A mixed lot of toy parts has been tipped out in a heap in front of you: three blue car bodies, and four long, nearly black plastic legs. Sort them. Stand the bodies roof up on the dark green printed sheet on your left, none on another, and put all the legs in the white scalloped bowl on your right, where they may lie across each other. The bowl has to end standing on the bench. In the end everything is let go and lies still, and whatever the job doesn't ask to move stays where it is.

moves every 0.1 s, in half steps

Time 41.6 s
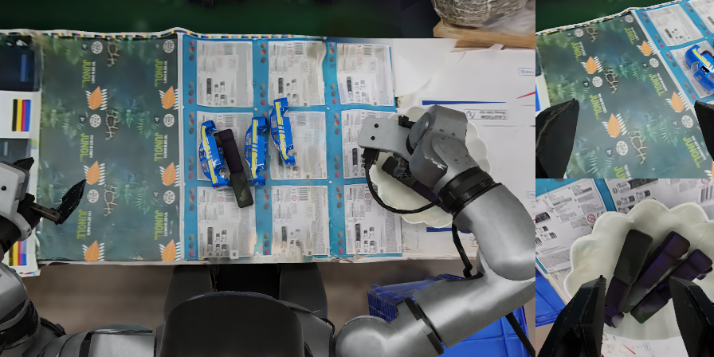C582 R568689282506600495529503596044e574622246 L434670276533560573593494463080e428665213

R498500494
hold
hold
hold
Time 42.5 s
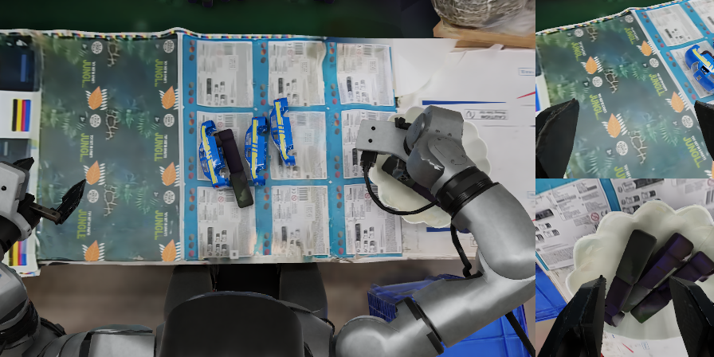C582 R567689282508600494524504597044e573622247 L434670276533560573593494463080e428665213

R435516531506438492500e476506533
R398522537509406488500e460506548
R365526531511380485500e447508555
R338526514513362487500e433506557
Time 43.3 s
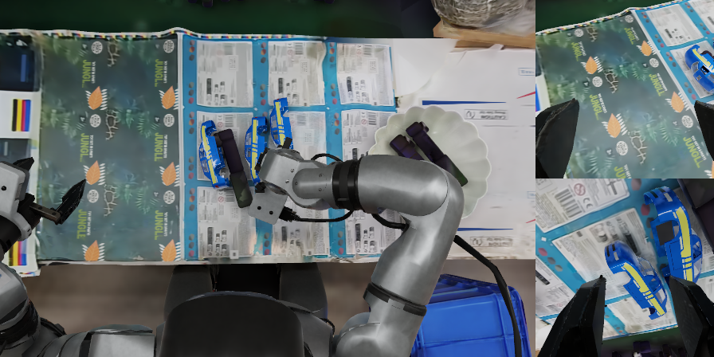C582 R514697280503598522403497526044e550624264 L434670276533560573593494463080e428665213

R403526395498380494500e429500517
R437520407496406494500e444502511
R467514436496440496500e466502504
R490508466496472498500e486500501
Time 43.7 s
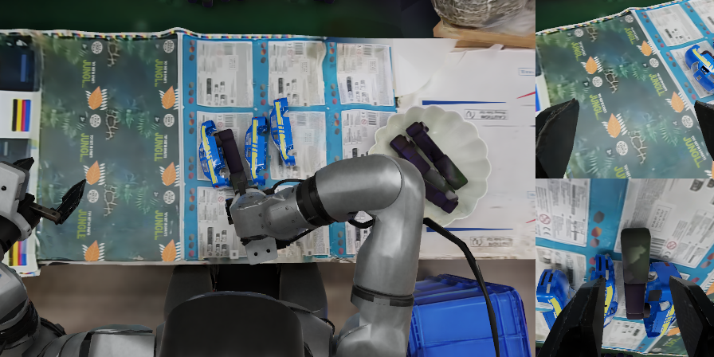C582 R503700267494598520403499474044e540624266 L434670276533560573593494463080e428665213

R501504486498490498500
R504502492
R504504492
R504504494
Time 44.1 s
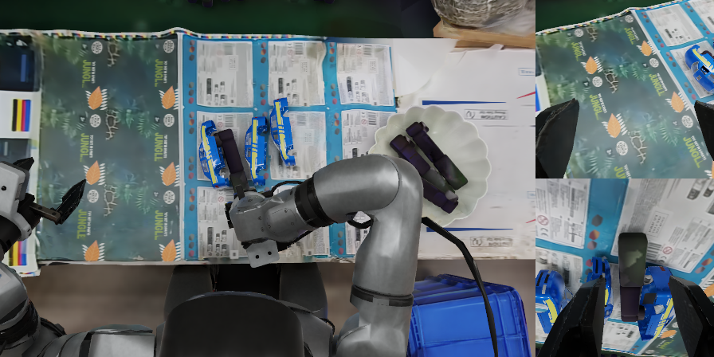C582 R502700266494598520404500471044e540624266 L434670276533560573593494463080e428665213

R504502496
R504502496
R502502496
hold
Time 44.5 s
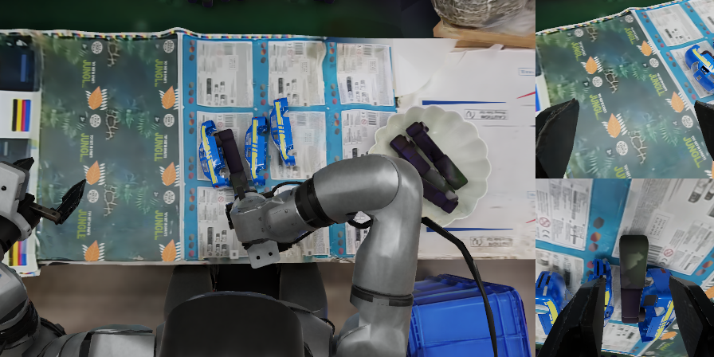C582 R503701266494598519404500471044e540625266 L434670276533560573593494463080e428665213

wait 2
R500512500498500500507
R500524502496500500507
R498532506
R498524510
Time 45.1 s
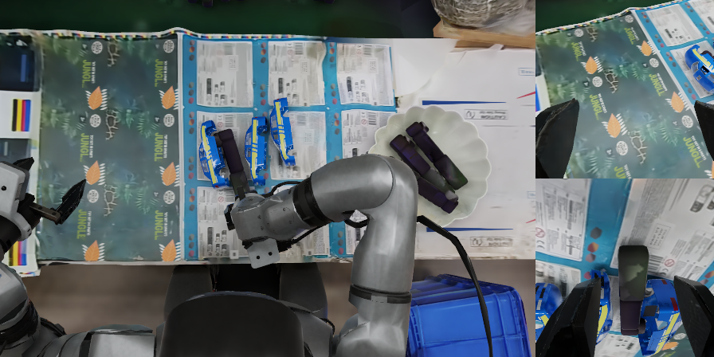C582 R503705265494598517404499471051e539627267 L434670276533560573593494463080e428665213

R498524510
R499526512
R497532512
R497532512
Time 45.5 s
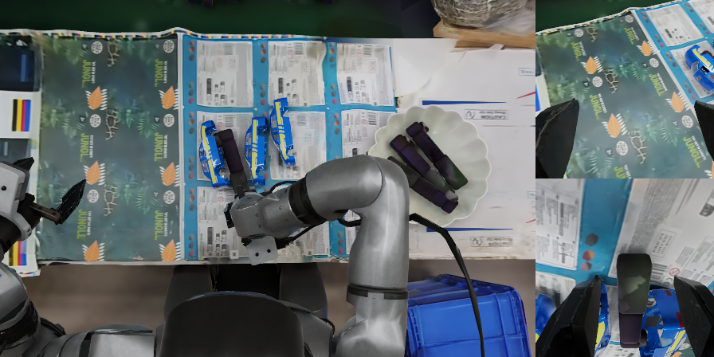C582 R502709266494598516404499471051e538630267 L434670276533560573593494463080e428665213

R499532512
R499532514
R499520512
R498512510
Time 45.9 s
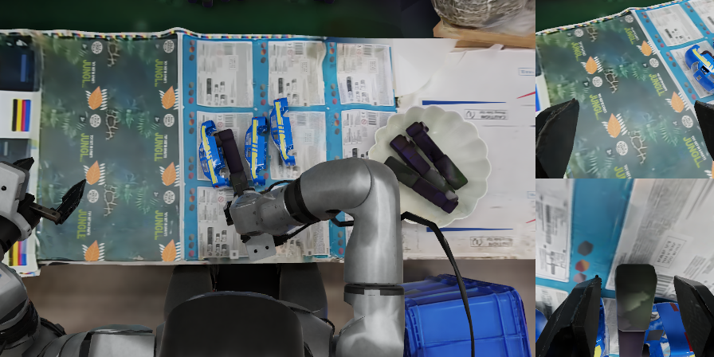C582 R502714267494598517404499471051e536634267 L434670276533560573593494463080e428665213

R500510506
R500508504500498500460
R500504504500498500460
R500500504500500500464
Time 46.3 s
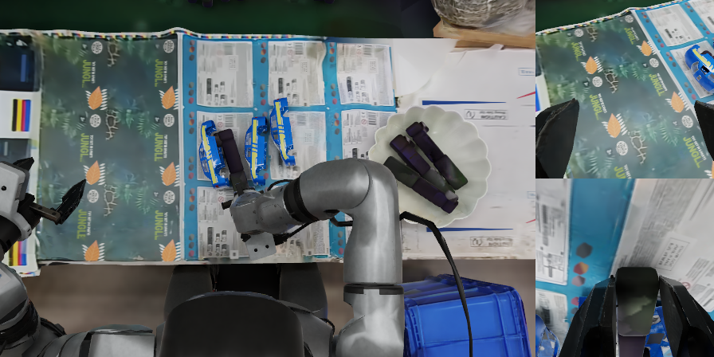C582 R502715267494598516404499470029e536635267 L434670276533560573593494463080e428665213

R500500504502500500472
R500500504502500500472
R500500504502500498472
R502468502
R504434502
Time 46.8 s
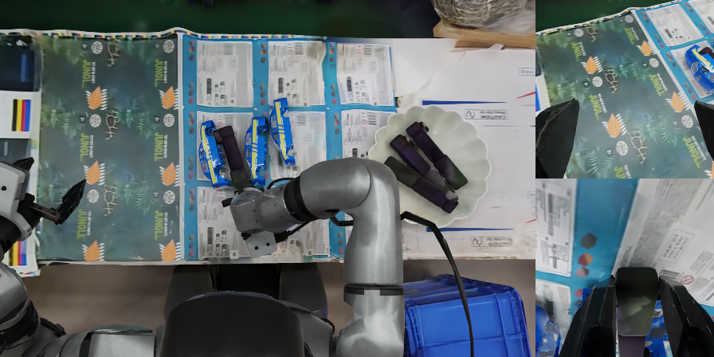C582 R503712269495598519405500470029e537633267 L434670276533560573593494463080e428665213

R504412496
R501410486
R499444486
R497476486
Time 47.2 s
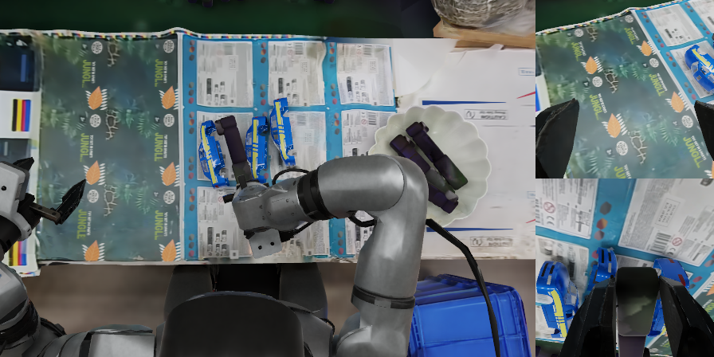C582 R504700269495598519404500471029e541622266 L434670276533560573593494463080e428665213

R496496490
R496496496
R498496496
R498496496
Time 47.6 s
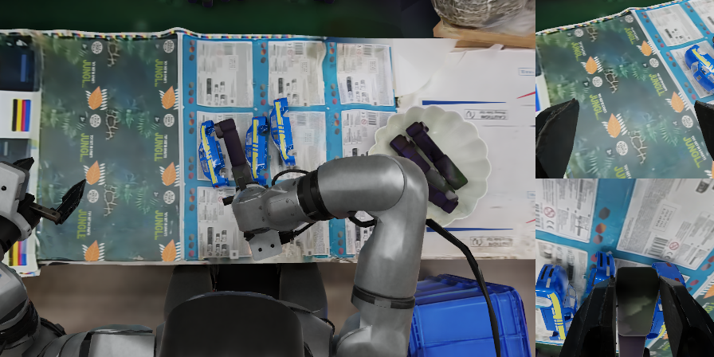C582 R504700268495598517405500470029e541622266 L434670276533560573593494463080e428665213

R498496498
hold
hold
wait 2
R498500510502506502490e504502500
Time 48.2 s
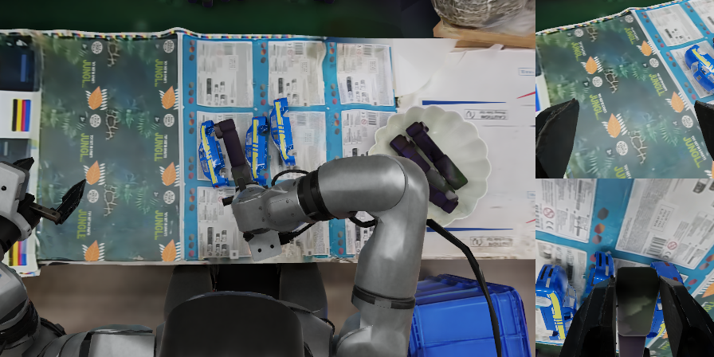C582 R503699268494598517404500471029e541622266 L434670276533560573593494463080e428665213

R500496536506524506490e512506499
R507492572511552512490e524514499
R525486609517580513490e534520498
R552482632519604515490e542524496
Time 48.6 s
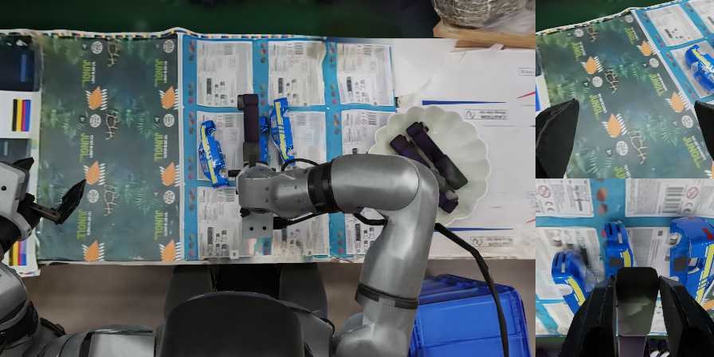C582 R506698281496597525400495504029e546625265 L434670276533560573593494463080e428665213

R591478642519624513490e548526492
R635480634517640511490e551528487
R671482606510650510490e553528483
R696488569506656508490e553526479
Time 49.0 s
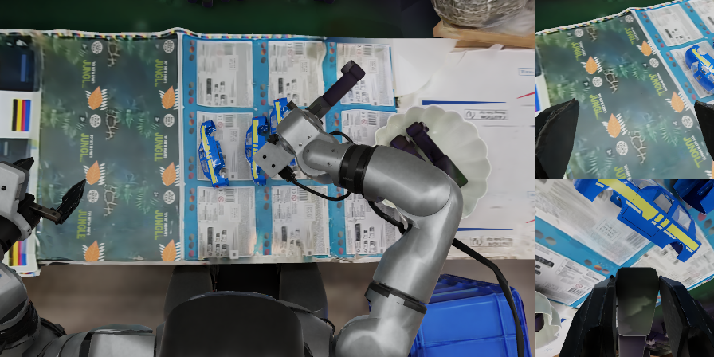C582 R532696301516595527438488578029e555630263 L434670276533560573593494463080e428665213

R702492526502654506490e549522476
R690496489498646506490e545520474
R666496462496632506490e541514474
R634496451496612506490e533510476
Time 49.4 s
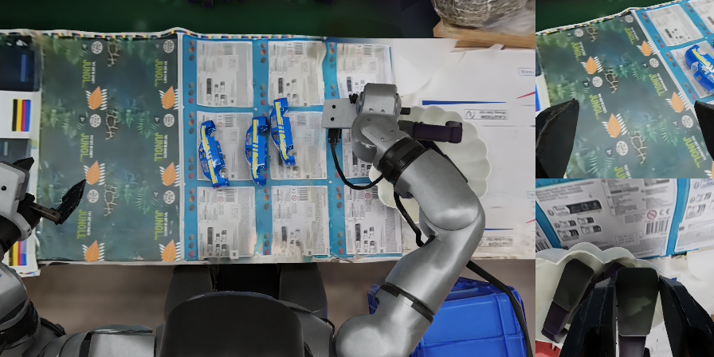C582 R564696298529596503519491598029e563634258 L434670276533560573593494463080e428665213

R598496453496586506490e525506481
R560498467498556504490e515504487
R527498487500528500490e506502496
R512498497500510498490
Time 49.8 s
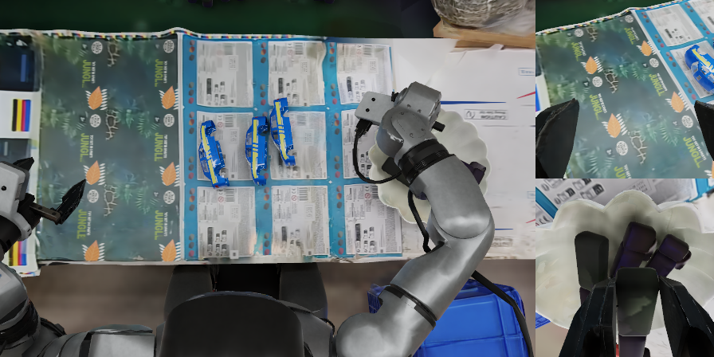C582 R573696292526596493549493587029e566634256 L434670276533560573593494463080e428665213

R508498500
R506498502
R506498502
R506498502
R506498502
R506498502
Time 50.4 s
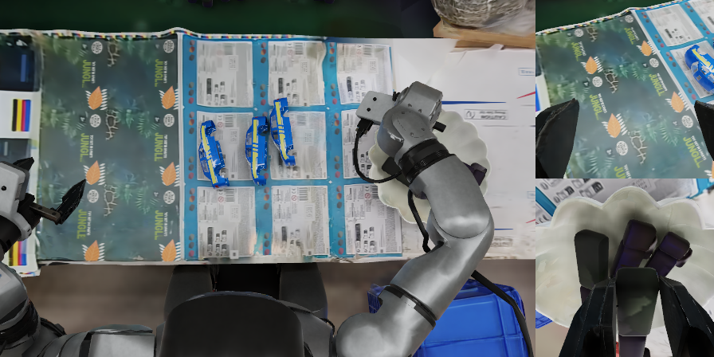C582 R574696292526596493550493586029e566635256 L434670276533560573593494463080e428665213

R504500502
hold
hold
hold
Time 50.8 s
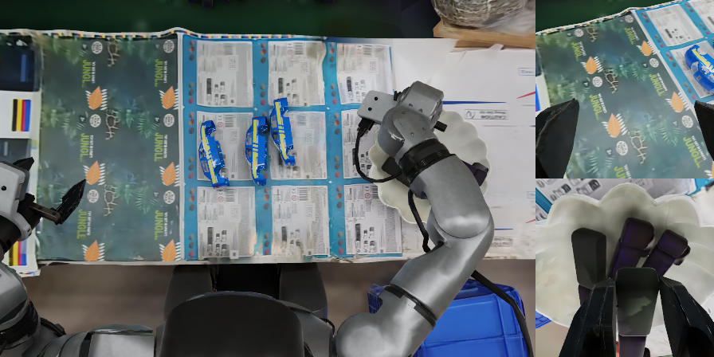C582 R574696292527596493550493586029e566635256 L434670276533560573593494463080e428665213

hold
R498512502502502500490
R496524506504504500490
R496530508506508500490
R496530508508510500490
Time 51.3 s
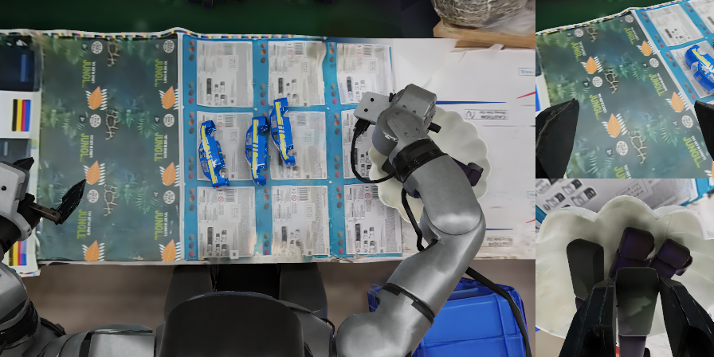C582 R574700293528596494551490585029e564638257 L434670276533560573593494463080e428665213

R496530508506510500490
R496528506506510500490
R500520504504508502490
R500516502
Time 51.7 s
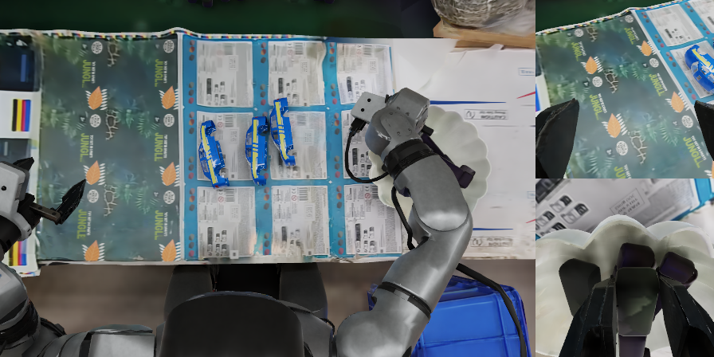C582 R573704294528596496554488583029e563641258 L434670276533560573593494463080e428665213

R498510502500502502514
R496506500500500502512
R498502498500500502509
hold
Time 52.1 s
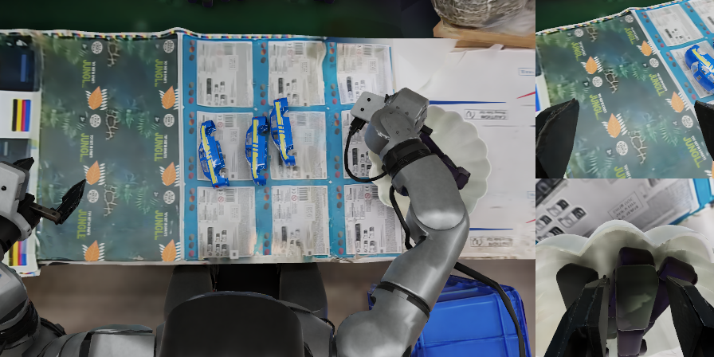C582 R573706295528596496555487583039e562642258 L434670276533560573593494463080e428665213

hold
hold
R492466498
R486432501
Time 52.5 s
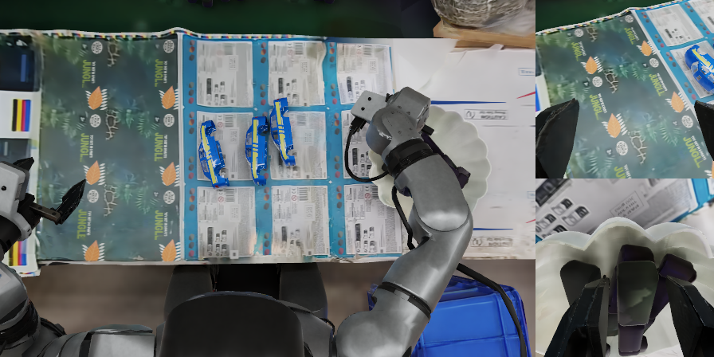C582 R573702295527596496555487582039e563639258 L434670276533560573593494463080e428665213

R478408499498484498514
R472410493494468494514
R482446491494472494507
R490482492496484496500
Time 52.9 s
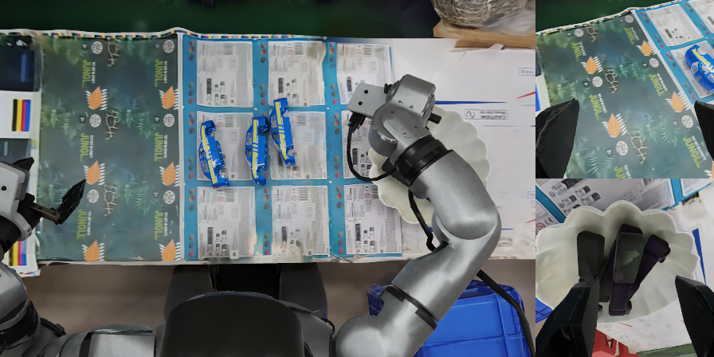C582 R569688295528596499545488589053e565630257 L434670276533560573593494463080e428665213

R498500496
hold
hold
hold
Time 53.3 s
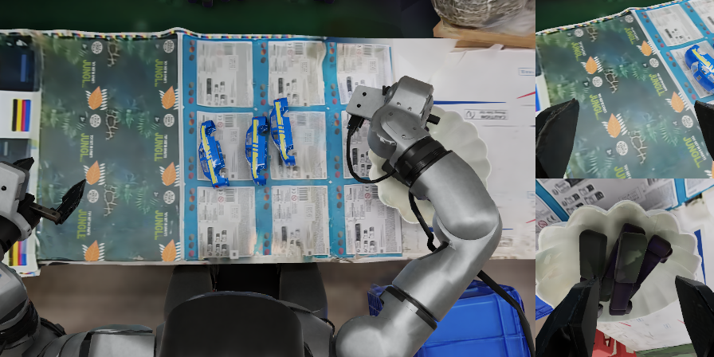C582 R569688294529596499543488590053e566630257 L434670276533560573593494463080e428665213

hold
hold
hold
R490502506500492498500e496500504
R465506522500468494500e485502513
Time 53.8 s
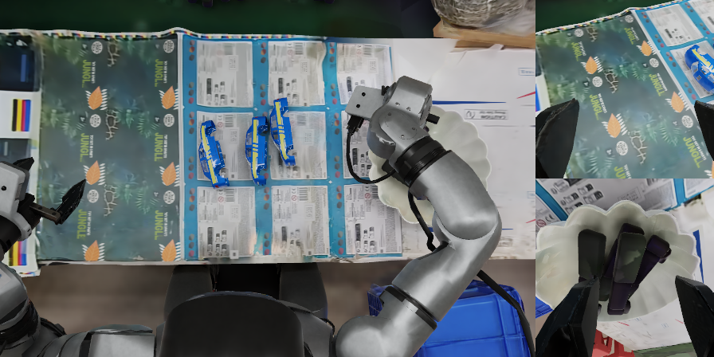C582 R568689295530595499540488591053e565630257 L434670276533560573593494463080e428665213

R424512542501432488500e467502524
R378518554501396484500e450500532
R340526546499370482500e436498535
R313534521497354480500e424496534
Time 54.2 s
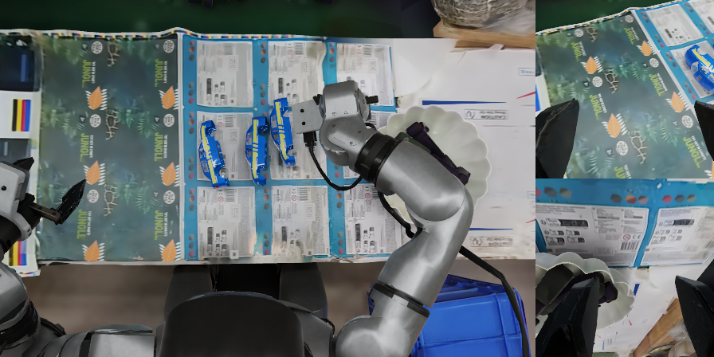C582 R545692303532593521475487596053e555630263 L434670276533560573593494463080e428665213

R303540486493346478500e417492528
R315548449487346477500e417492522
R348552419483358477500e421492514
R389552405481378477500e430492507
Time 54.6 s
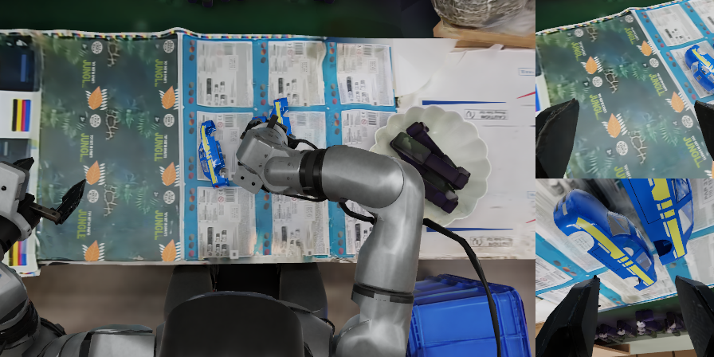C582 R513699295515592537408500538053e541628266 L434670276533560573593494463080e428665213

R430544409481404479500e444494503
R465532436485438485500e464498500
R488516467492472490500e484500499
R497508486496490496500
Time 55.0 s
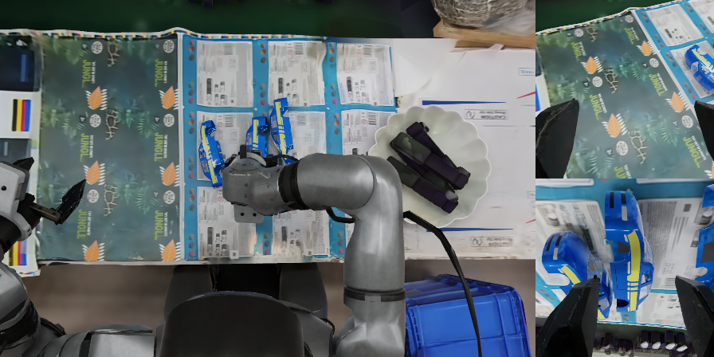C582 R506704286509593535400509503053e535627267 L434670276533560573593494463080e428665213

R500504494
R500502496
R500502496
R500502496
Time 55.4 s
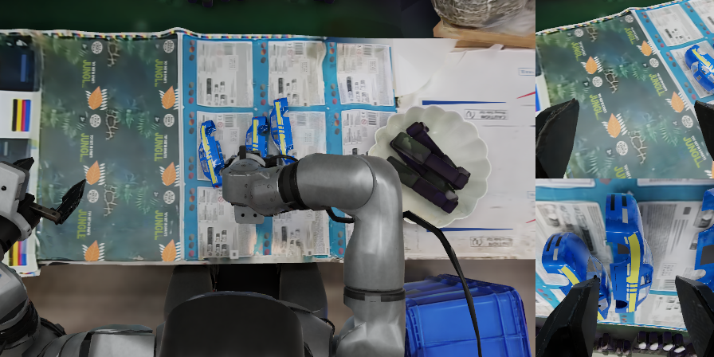C582 R506704285509593534400509502053e534627267 L434670276533560573593494463080e428665213

R500502496
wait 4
R502508502
R502514504500502498500
R502522508
R505526514
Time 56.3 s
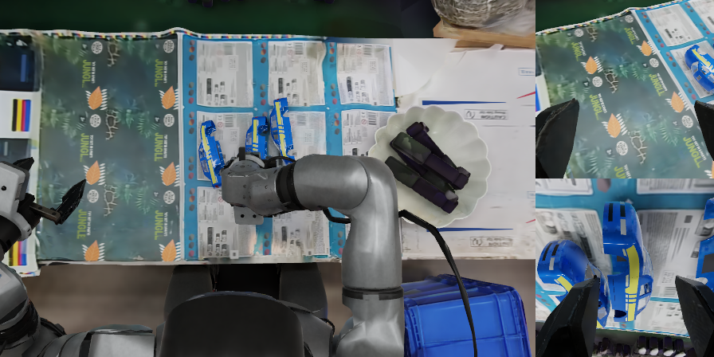C582 R506707285510594533400510502053e534629267 L434670276533560573593494463080e428665213

R507530516
R505530518
R505530518
R505522516
